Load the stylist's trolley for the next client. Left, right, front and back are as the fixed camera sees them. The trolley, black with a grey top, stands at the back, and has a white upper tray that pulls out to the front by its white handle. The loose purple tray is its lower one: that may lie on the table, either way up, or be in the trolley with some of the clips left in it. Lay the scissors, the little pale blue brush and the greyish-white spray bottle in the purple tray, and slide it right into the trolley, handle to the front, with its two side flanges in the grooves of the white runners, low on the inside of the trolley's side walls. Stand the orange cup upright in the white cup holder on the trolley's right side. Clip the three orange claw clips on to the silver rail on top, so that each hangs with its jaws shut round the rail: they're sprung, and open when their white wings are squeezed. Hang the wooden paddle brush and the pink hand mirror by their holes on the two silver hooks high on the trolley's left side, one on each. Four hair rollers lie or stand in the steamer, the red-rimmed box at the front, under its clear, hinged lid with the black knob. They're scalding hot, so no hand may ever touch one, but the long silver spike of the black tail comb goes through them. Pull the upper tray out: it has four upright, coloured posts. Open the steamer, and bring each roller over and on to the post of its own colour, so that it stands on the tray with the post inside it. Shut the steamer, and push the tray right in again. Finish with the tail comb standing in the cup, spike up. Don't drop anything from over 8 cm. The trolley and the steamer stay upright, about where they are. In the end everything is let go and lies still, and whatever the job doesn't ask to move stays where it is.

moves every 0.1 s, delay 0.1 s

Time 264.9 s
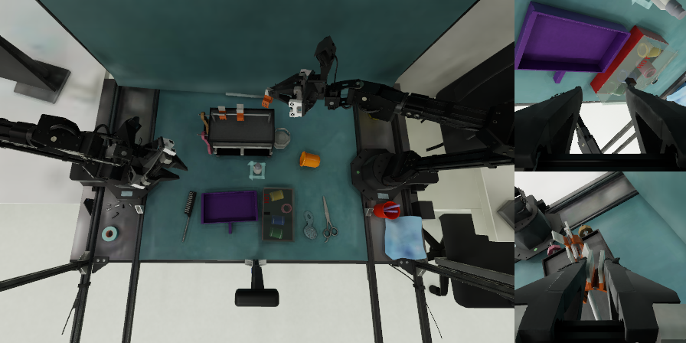C578 R508623335407530519529533590012 L447641280558581491572455553034

R489499494510490497490
R489499494509491498490
R489500495509491498490
R488500495509491498490
R491500497505494498490
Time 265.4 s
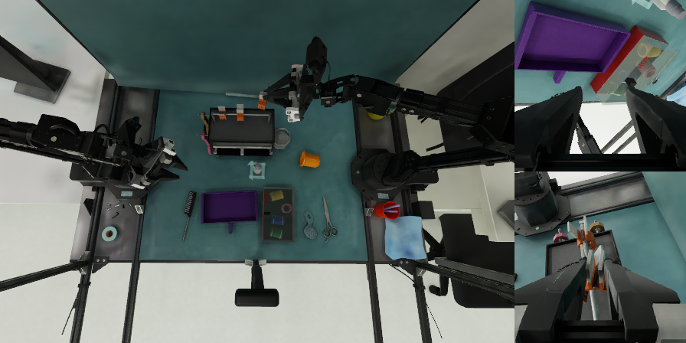C578 R504622331406531509515514598012 L447641280558581491572455553034

R492501497505495498490
R491501496507494498490
R490500495508492498490
R490500496507493498490
R493501498503496499490
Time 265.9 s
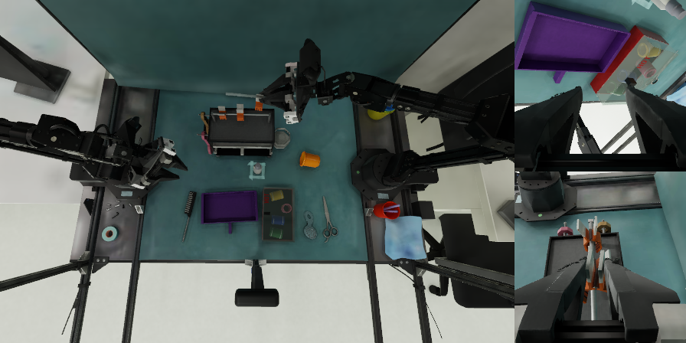C578 R502622329406534504505502600012 L447641280558581491572455553034

R495501500
R496500500
R496500501
R496500501
R496501501
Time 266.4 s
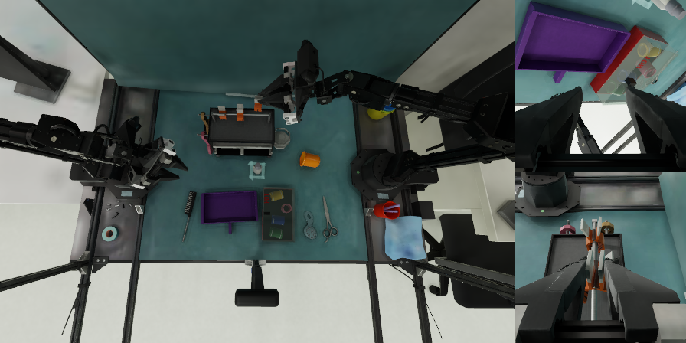C578 R501622329406534502502499600012 L447641280558581491572455553034

R497501500
R498499500
hold
hold
hold
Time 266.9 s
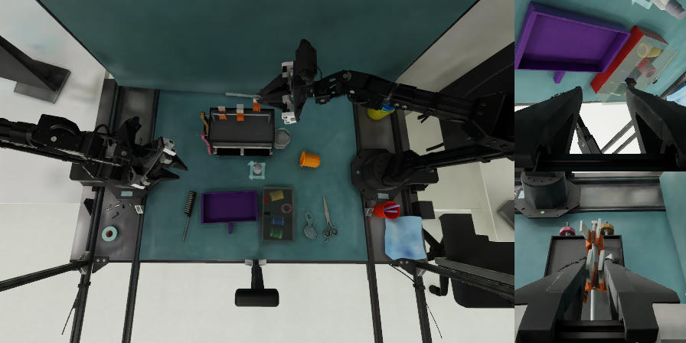C578 R500622329406534502502500600012 L447641280558581491572455553034

hold
R500506499
R500513498
R501519498
R502523498
R502522497499499499490
R503520497
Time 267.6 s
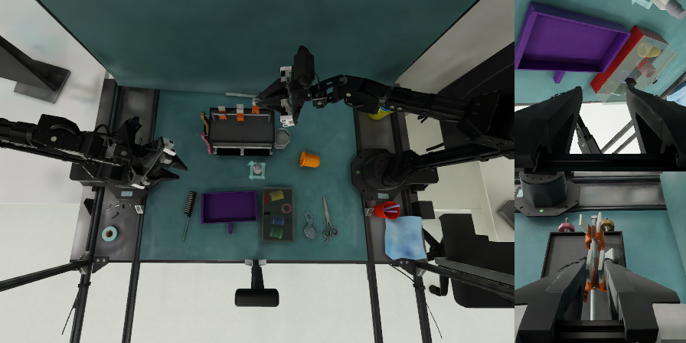C578 R500626329406533502502499600012 L447641280558581491572455553034

R503517497
R502512498
R502511497
R503513498
R503514497
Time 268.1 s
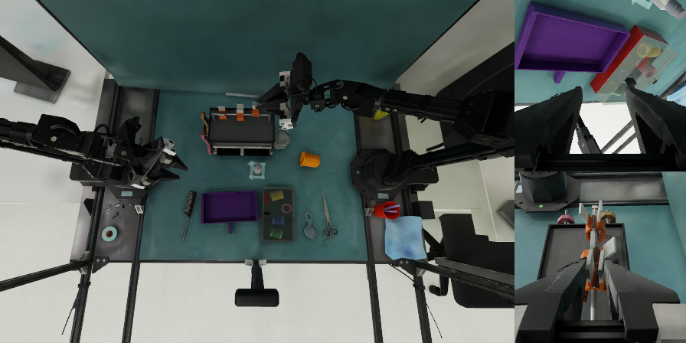C578 R500630329406533502502500600012 L447641280558581491572455553034

R503515497499499498490
R502512497
R503509497
R503506498
R503506498
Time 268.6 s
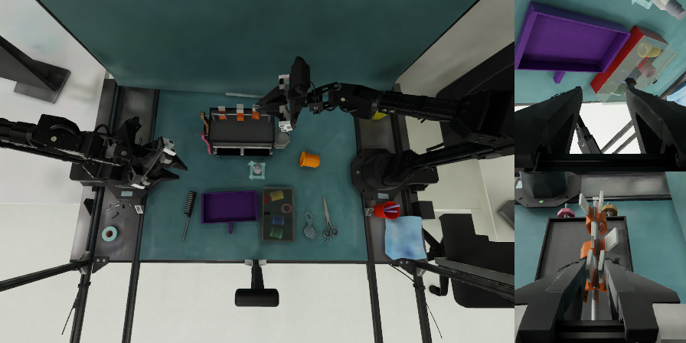C578 R500633328406534501502501600012 L447641280558581491572455553034

R503505497
R503505497
R502504498
R501502499
hold
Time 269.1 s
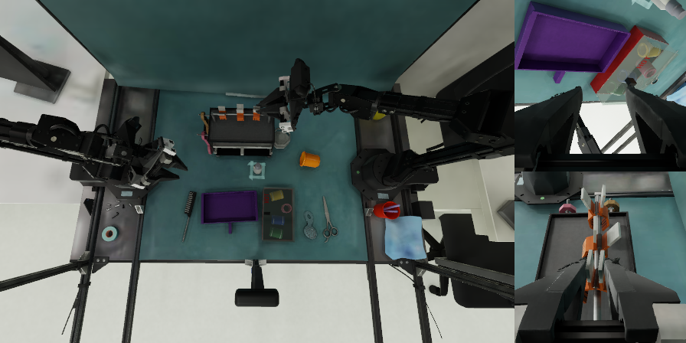C578 R500634328406534501501501600012 L447641280558581491572455553034

hold
hold
hold
hold
R500499501500500500540
R500499500500500500540
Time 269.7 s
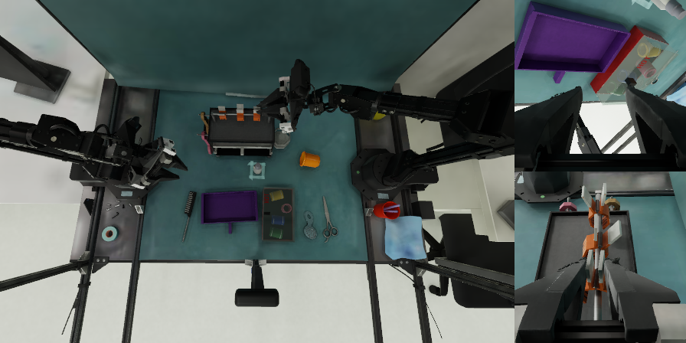C578 R501634328406535501501501600016 L447641280558581491572455553034

R500499500500500500540
R500500501500500500527
R500499501500500500513
R500499500500500500505
hold
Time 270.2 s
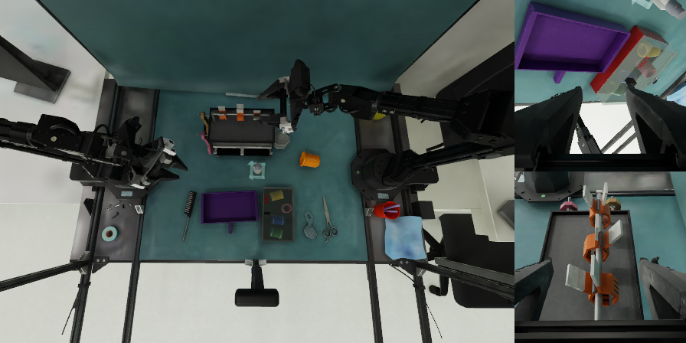C578 R501634327406535500500500600066 L447641280558581491572455553034

hold
hold
R514495500
R529492499501501500500
R530490500
R532501497503507498500
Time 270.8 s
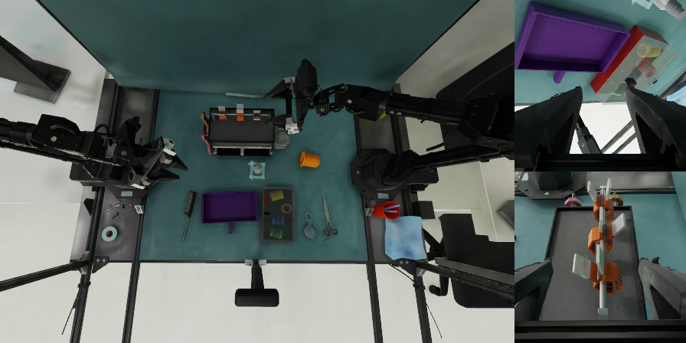C578 R506633327406535500500500600066 L447641280558581491572455553034

R533513491505512496500
R526514489505511496500
R524520485505510493500
R525526484505512489500
R520522487504509491500
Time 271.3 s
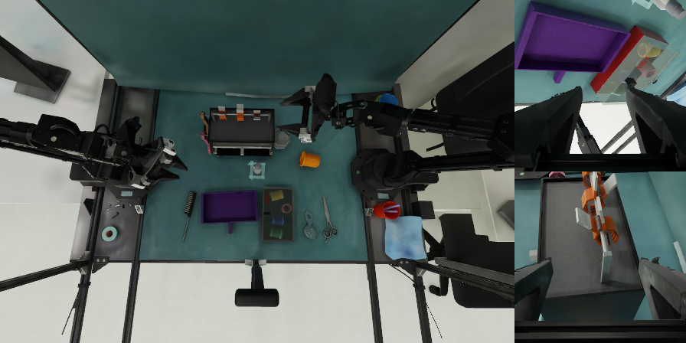C578 R518637323410540518516493598066 L447641280558581491572455553034

R520523485504507488500
R522525488504508486500
R518521489503505487500
R511514492500503491500
R514518492499504488500
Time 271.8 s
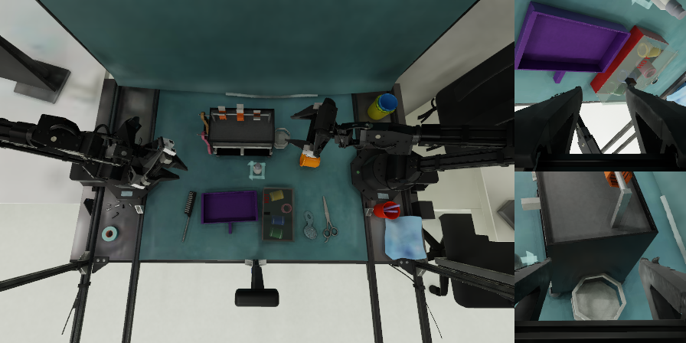C578 R526645318420553529524483596066 L447641280558581491572455553034

R519523488500505483500
R522527483500503478500
R522524484499503477500
R519521486497503478500
R517520487497502478500
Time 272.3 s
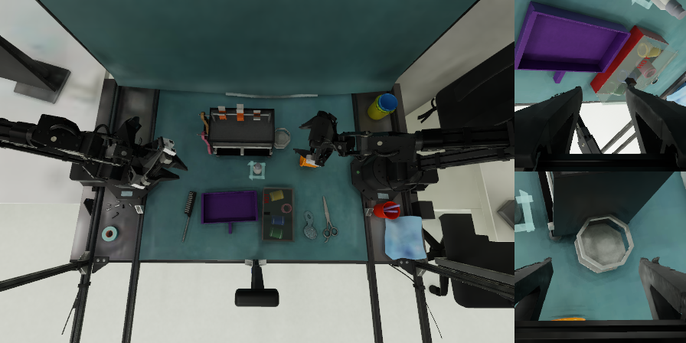C578 R535655313440573533525478594066 L447641280558581491572455553034

R516520488496502477500
R515519488495501477500
R515518489494501478500
R514517490494502479500
R508511493496501486500
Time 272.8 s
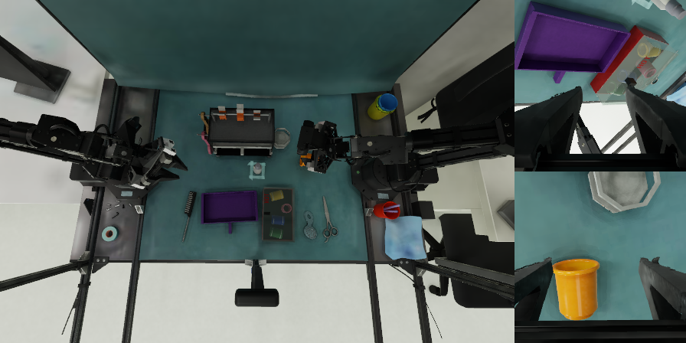C578 R543663307468591528521478595066 L447641280558581491572455553034

R506510494496500487500
R506509494496499487500
R507509495495500487500
R505507497497500491500
R504506499497501492500
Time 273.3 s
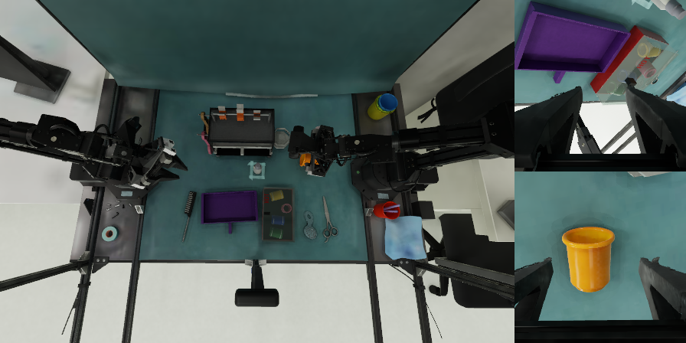C578 R547667304487597521517482597066 L447641280558581491572455553034

R504506500497501492500
R505506499496501491500
R505506498496500491500
R504506499497500492500
R502504500498500494500
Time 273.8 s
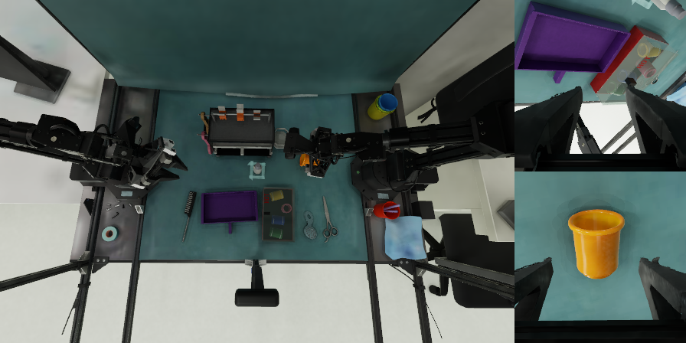C578 R549669302498599515517486598066 L447641280558581491572455553034

R500502502499500497500
R500501503
R500501503
R500501503
R499501502
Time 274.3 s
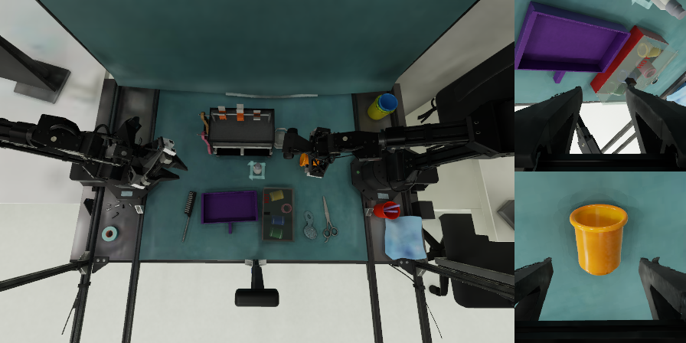C578 R549669302501599513517487598066 L447641280558581491572455553034

hold
hold
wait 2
R502515502
R503528504
R505532504
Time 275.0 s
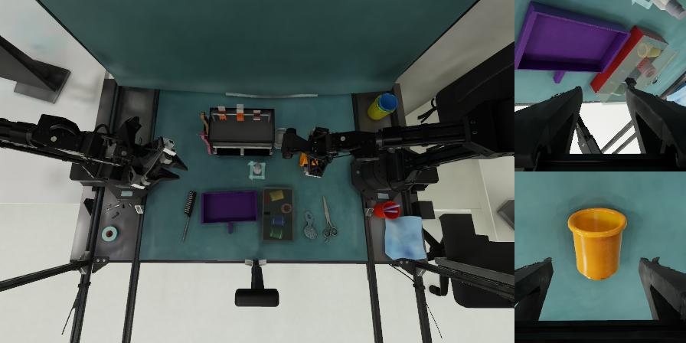C578 R549672303501599514516486598066 L447641280558581491572455553034

R505529503
R505526503
R505523502
R505516502
R506514501
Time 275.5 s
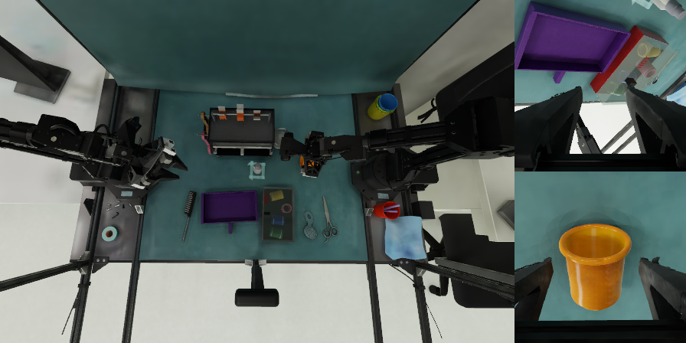C578 R549682304501599514515486598066 L447641280558581491572455553034

R506513500
R506513501
R506512500
R505511500
R506511500
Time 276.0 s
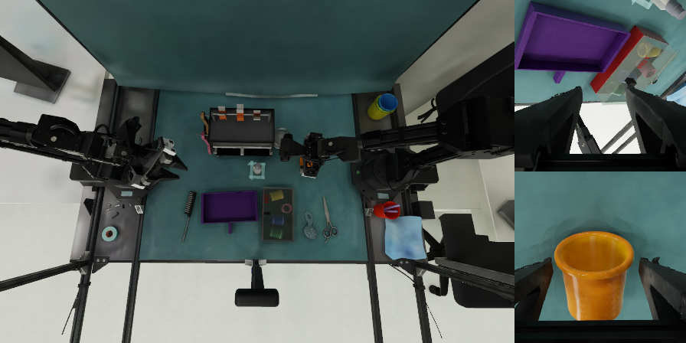C578 R549687305501599514515486598066 L447641280558581491572455553034

R506510501
R506507500
R506505500
R506503499
R506503499
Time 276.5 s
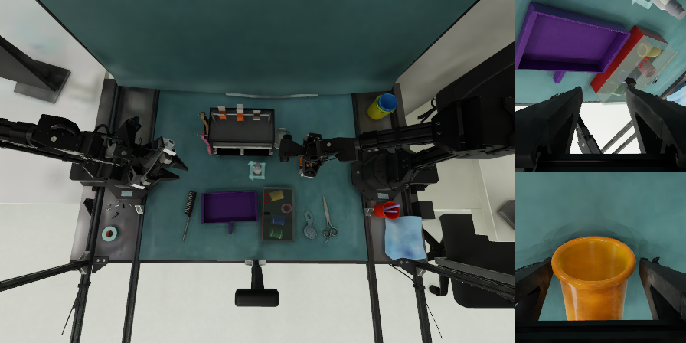C578 R549689305501599514515486598066 L447641280558581491572455553034

R505503499
R505503499
R504502500
R502501500
hold
hold
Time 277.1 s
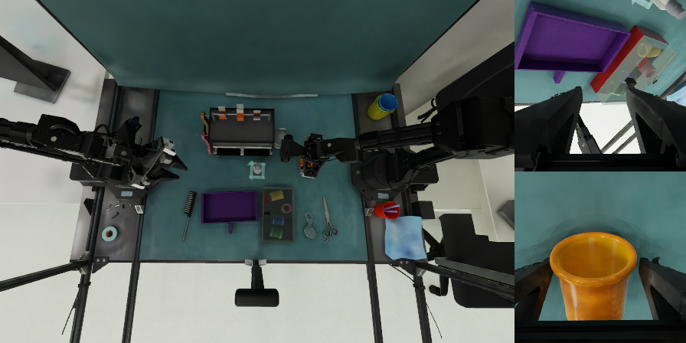C578 R550689305502599514516486598066 L447641280558581491572455553034

hold
hold
R500500500500500500460
R500500500500500500460
R500500500500500500460
R500500500500500500460
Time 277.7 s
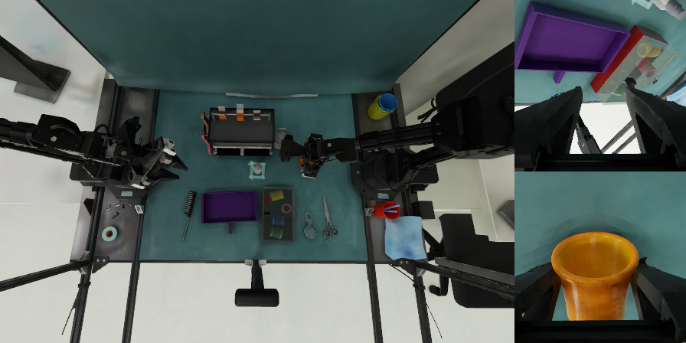C578 R550690305502599514516486598049 L447641280558581491572455553034

R500500500500500500460
R500500500500500500460
R499484500500500501490
R499469500500500502490
R494464503501500511490
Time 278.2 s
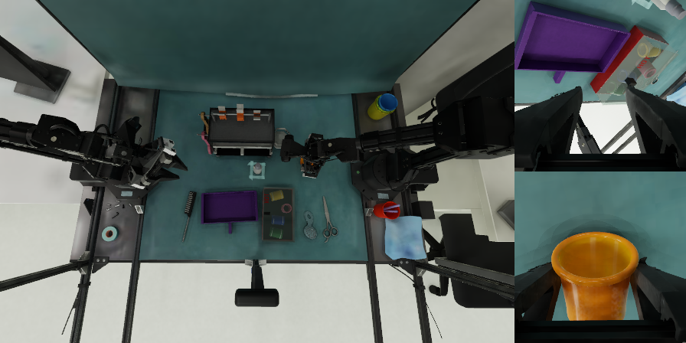C578 R551688305503599514517486598049 L447641280558581491572455553034

R488467505501500519490
R487474506501499522490
R489479506501499522490
R489481507502499523490
R488482507502499523490
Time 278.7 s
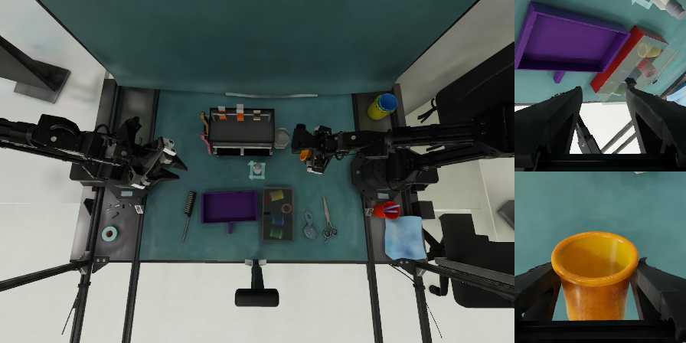C578 R547676307476596515520490597049 L447641280558581491572455553034

R488482507503499523490
R488482507503500523490
R487482507503499523490
R487482508503500523490
R486483509504500522490
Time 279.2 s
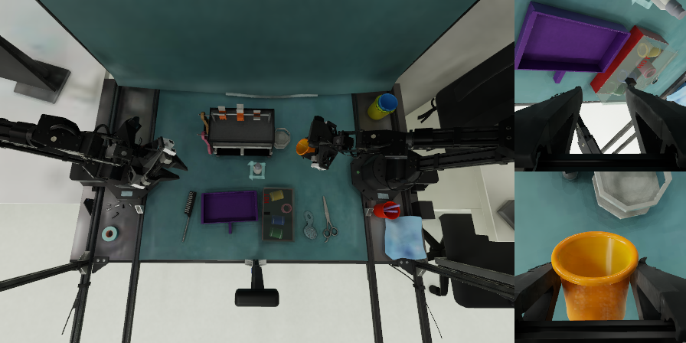C578 R543669310446582518523493597049 L447641280558581491572455553034

R485482509504499522490
R485482510504499522490
R484482511504500523490
R483484512505500523490
R482485511505499523490
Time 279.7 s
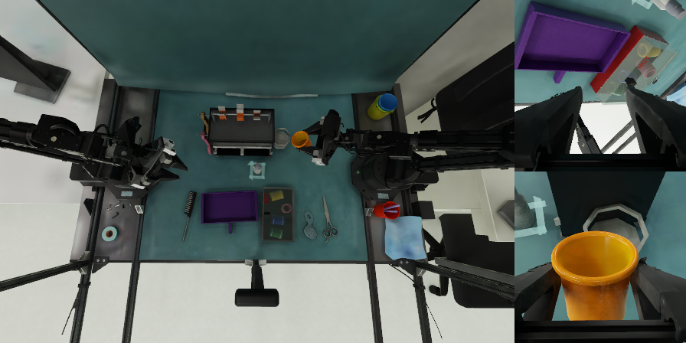C578 R537662315422558523525495597049 L447641280558581491572455553034

R482488513504500522490
R482490513504500521490
R488494509503500514490
R489496508503500512490
R489497508503500512490
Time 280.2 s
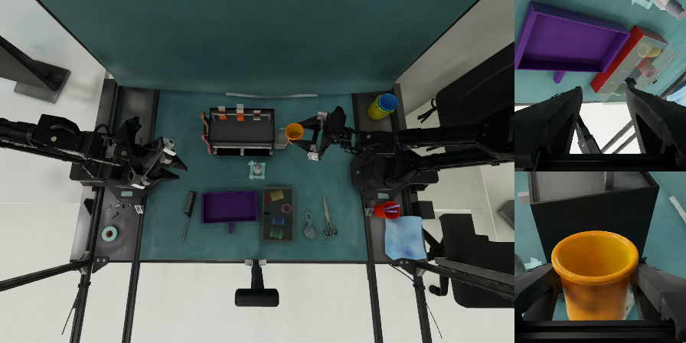C578 R530658320409532525526498597049 L447641280558581491572455553034

R489498509502500512490
R493499506502500507490
R494499505502500506490
R492498505502500507490
R491498507502500508490
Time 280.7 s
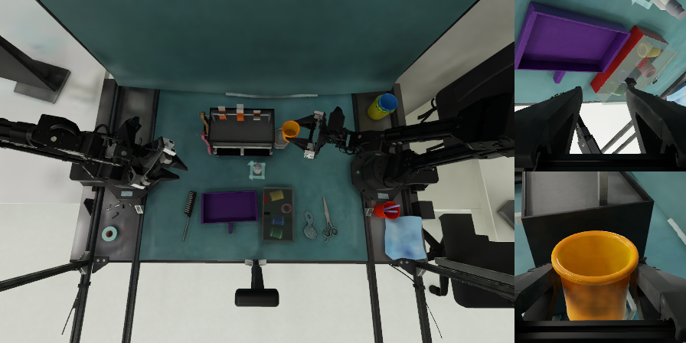C578 R527658322405520526526499597049 L447641280558581491572455553034

R491497507502500509490
R491497508502500509490
R493497506502500506490
R496497503502500503490
R497497502
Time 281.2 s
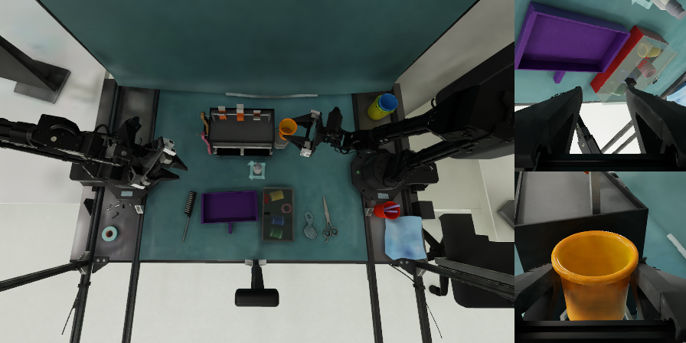C578 R524659324404510526526501597049 L447641280558581491572455553034

R497497501
R497497501
R497497501
R498498501
hold
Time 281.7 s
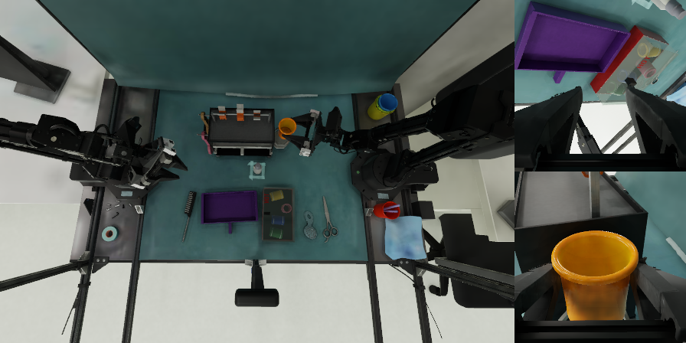C578 R524658325404509526526500597049 L447641280558581491572455553034

hold
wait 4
R498505501
R496511499
R495513500500500499490
R494514499
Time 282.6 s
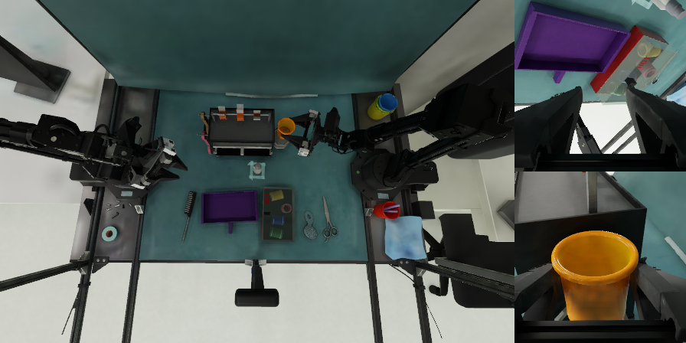C578 R523660325404509527527499596049 L447641280558581491572455553034

R495515497
R498516497
R499510497
R500509498
R499509497
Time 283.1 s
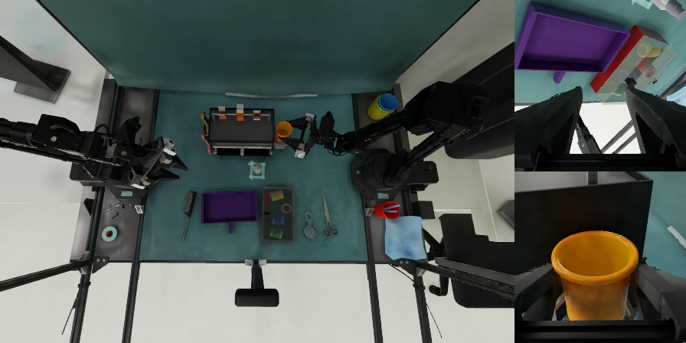C578 R521666325404510527527499596049 L447641280558581491572455553034

R500509498
R500506498
R500505497
R500507497
R500507498
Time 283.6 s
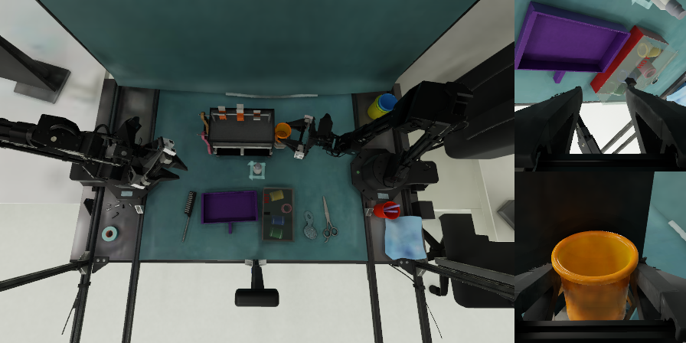C578 R521670326404510527527499596049 L447641280558581491572455553034

R500507497
R500504497
R500502497
R500500497
R500500497
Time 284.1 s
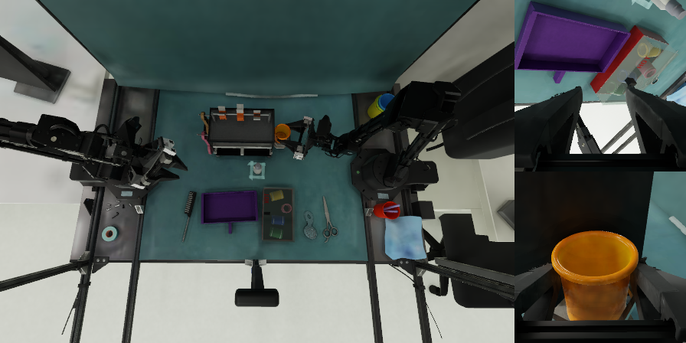C578 R521672326404510527527499596049 L447641280558581491572455553034

R500499497
R500500497
R500500497
R501500498
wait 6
R500499500499500500519
R500499501499501500519
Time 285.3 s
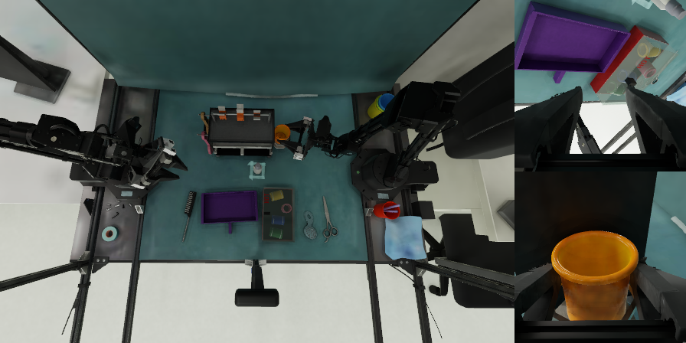C578 R521672325404510527527499596049 L447641280558581491572455553034

R500499500500500500516
hold
hold
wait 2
R514498497
R529497493
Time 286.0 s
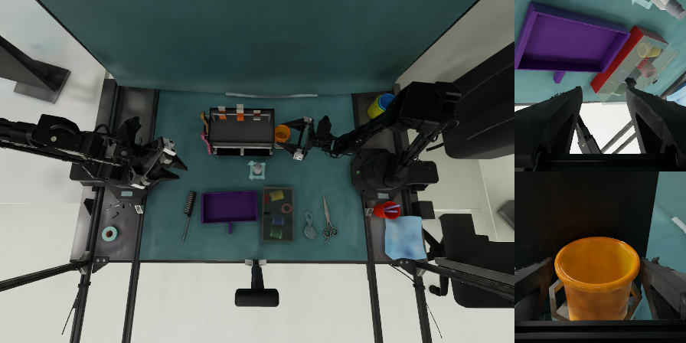C578 R522672324404510526526499597066 L447641280558581491572455553034

R529496494
R528497492494501499500
R527496488488500497500
R516497486482500496500
R505500489479500494500
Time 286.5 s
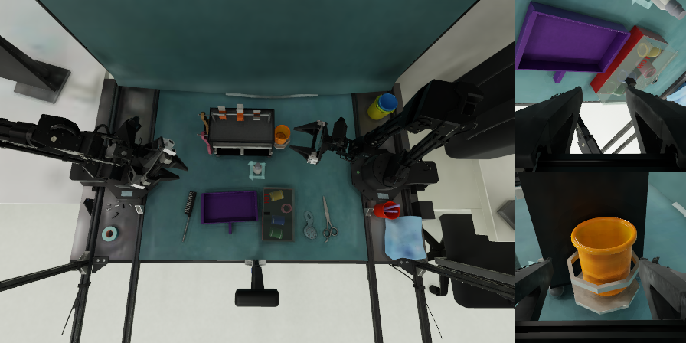C578 R533669320404513525526509596066 L447641280558581491572455553034

R499502489478501493500
R497503487479501493500
R497502486479501493500
R497502487479502493500
R496500488479503493500
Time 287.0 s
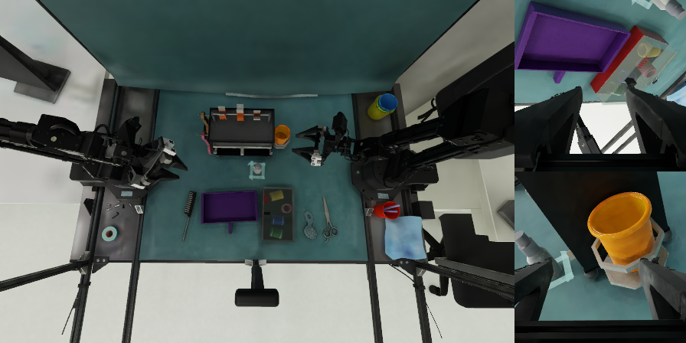C578 R534669315407530520530539587066 L447641280558581491572455553034

R495500488480504492500
R495499487481505492500
R496500487481505492500
R496500487481506491500
R496499487482507491500
